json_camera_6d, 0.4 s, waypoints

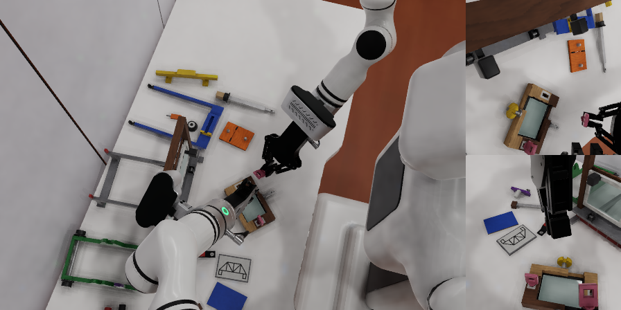R 70 31 928, -51 67 53, -63 -72 29, 6. L 31 73 843, 38 -17 91, 48 -81 -34, 14. Camera 949, 0 -37 -93
{"right": {"position": [0.070, 0.031, 0.928], "rotation": [-0.578, 0.187, -0.794, -0.633, -0.716, 0.292], "gripper": 0.006}, "left": {"position": [0.031, 0.073, 0.843], "rotation": [-0.795, -0.564, 0.226, 0.476, -0.809, -0.345], "gripper": 0.014}}

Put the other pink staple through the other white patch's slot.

{"right": {"position": [0.062, 0.042, 0.919], "rotation": [-0.467, 0.182, -0.865, -0.728, -0.634, 0.260], "gripper": 0.000}, "left": {"position": [0.031, 0.073, 0.844], "rotation": [-0.794, -0.564, 0.226, 0.475, -0.809, -0.346], "gripper": 0.014}}
